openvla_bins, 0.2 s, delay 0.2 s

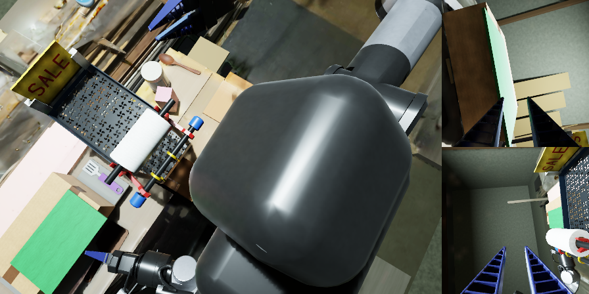R -114 -207 462, -88 48 4, 13 16 98, 31. L -369 305 735, -99 -14 7, -1 -40 -91, 36. Camera 950, 0 -18 -98

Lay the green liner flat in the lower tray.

128 128 128 128 128 128 77 130 127 134 137 127 122 89
